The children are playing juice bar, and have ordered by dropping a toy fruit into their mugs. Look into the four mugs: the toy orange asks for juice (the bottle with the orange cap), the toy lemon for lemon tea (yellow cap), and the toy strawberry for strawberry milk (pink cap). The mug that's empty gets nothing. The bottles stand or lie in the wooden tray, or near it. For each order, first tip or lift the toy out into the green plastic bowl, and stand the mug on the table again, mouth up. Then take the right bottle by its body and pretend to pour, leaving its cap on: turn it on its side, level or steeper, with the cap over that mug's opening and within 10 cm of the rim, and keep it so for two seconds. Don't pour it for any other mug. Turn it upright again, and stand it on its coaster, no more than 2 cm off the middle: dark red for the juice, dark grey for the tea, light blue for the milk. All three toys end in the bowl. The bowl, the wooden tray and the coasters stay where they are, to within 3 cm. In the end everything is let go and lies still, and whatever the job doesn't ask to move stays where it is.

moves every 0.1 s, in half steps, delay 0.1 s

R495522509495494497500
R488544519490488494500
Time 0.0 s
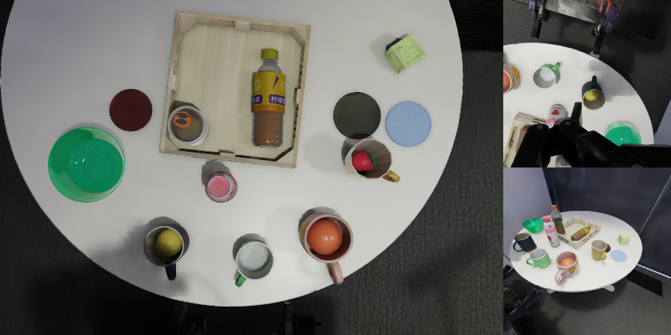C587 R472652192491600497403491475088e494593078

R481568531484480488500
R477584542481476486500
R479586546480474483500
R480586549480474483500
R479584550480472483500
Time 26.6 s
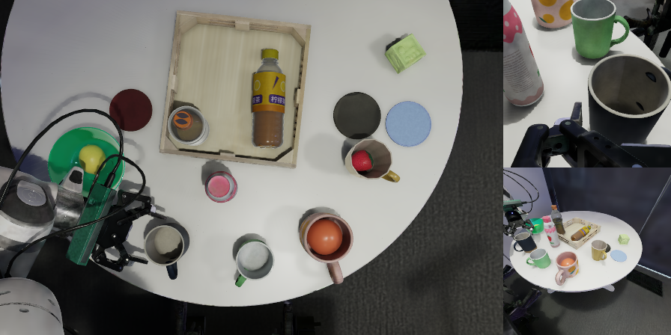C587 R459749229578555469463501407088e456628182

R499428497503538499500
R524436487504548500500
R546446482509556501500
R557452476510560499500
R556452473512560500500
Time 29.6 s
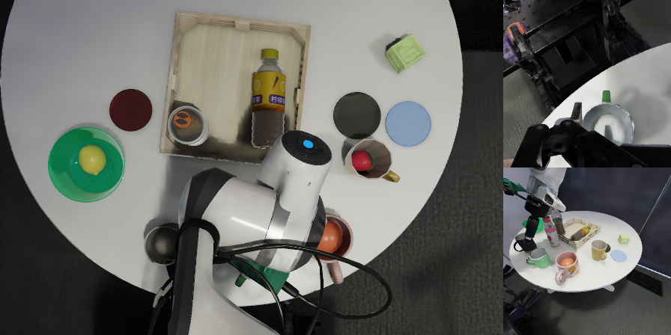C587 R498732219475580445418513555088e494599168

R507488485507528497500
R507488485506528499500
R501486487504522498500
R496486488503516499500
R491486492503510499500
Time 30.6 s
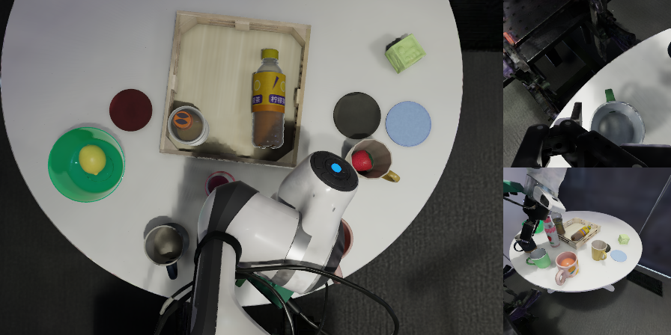C587 R500732217469582452427512567088e496596164

R495494497
hold
hold
R502504501
R503504502
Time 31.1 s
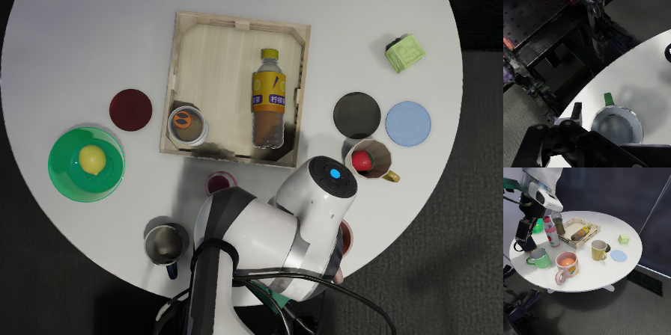C587 R499730216468582453428512568088e495595162

R516508501503514499500
R530512497506530499500
R540512492507544500500
R546508486510550499500
R546504486510554499500
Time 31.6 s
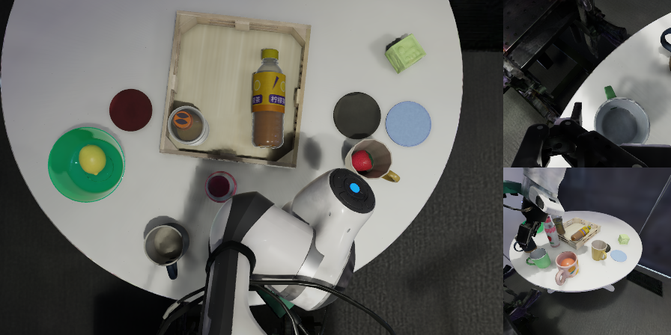C587 R503733217463584460439511578088e497595161

R542500486510554499500
R539498486508554498500
R536498487508554498500
R536498487508554498500
R536500487508554498500
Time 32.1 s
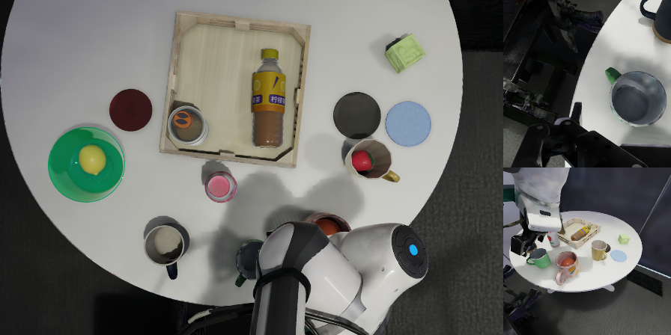C587 R512735215454586479470506595088e500592156

R537500485508554498500
R539500486507556500500
R538498488507556500500
R540498489507554500500
R540498489507554500500
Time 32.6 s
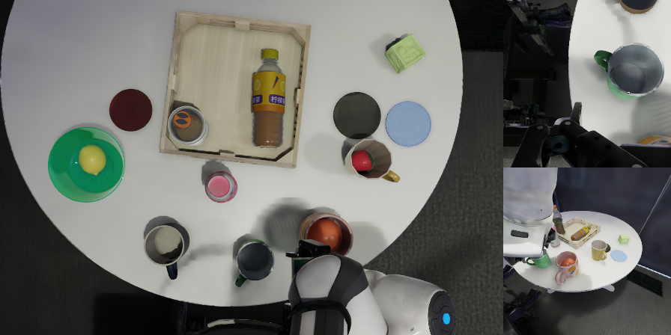C587 R519736214451587501505502600088e502590150

R539498491506554501500
R539498491506554501500
R540498492506554501500
R540500492506554501500
R540500492505554503500
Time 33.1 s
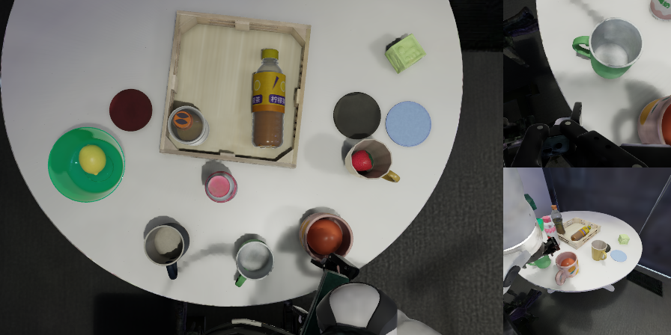C587 R527738212455587521540499592088e504588146

R542502493505554503500
R542502493505554503500
R544502494505554503500
R543502496505552503500
R543500496506552506500
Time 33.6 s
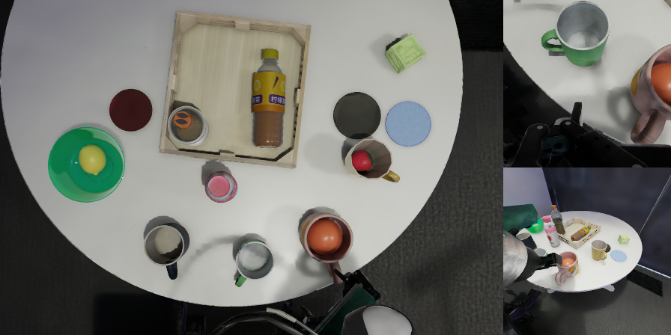C587 R535740210465586537570498572088e505588144

R544500497506550506500
R533498499505536503500
R532500501505532503500
R528500503503528502500
R526500504503524502500
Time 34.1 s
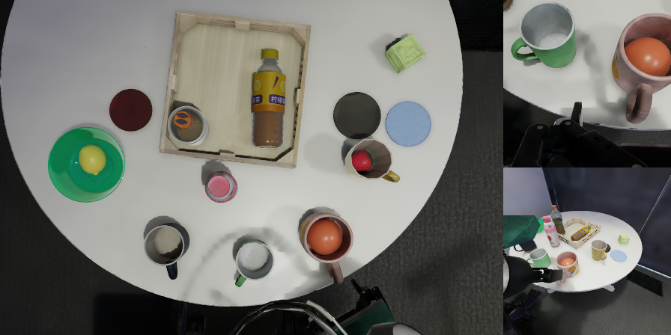C587 R541741208475584548587499548088e505588144

R526500504503522502500
R526502504503522502500
R526502504502518501500
R524504503502516501500
R523504505502516501500
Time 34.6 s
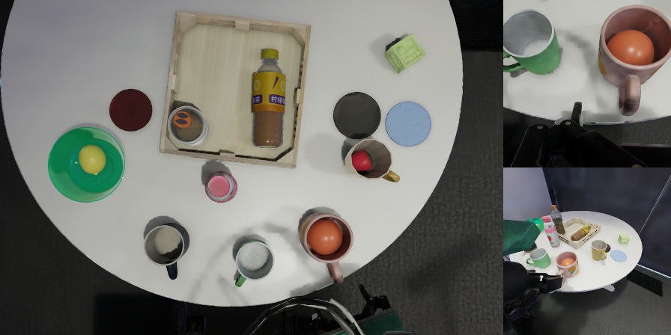C587 R544742208481583552594500535088e506588144

R522504506502514501500
R520504505502510501500
R517504506
R515504507
R512504507
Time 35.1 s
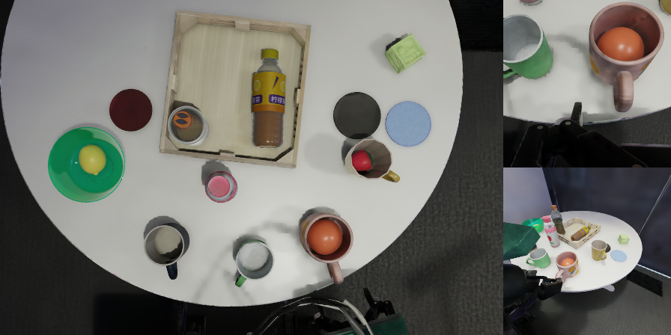C587 R546742207484583554596501527088e506588144

R511504509
R510504511
R508504510
R505504510
R500504507
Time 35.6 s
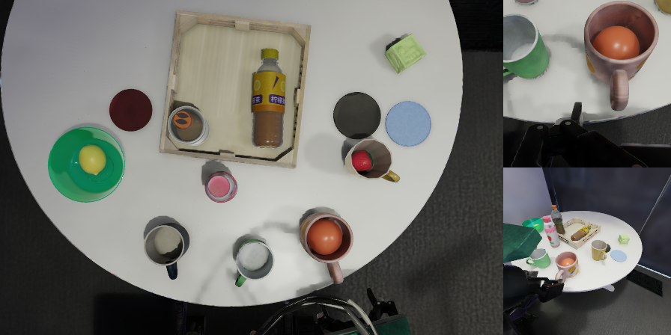C587 R547742207485583554596500526088e506588144

R499502506
R495500504
R496498502
hold
hold
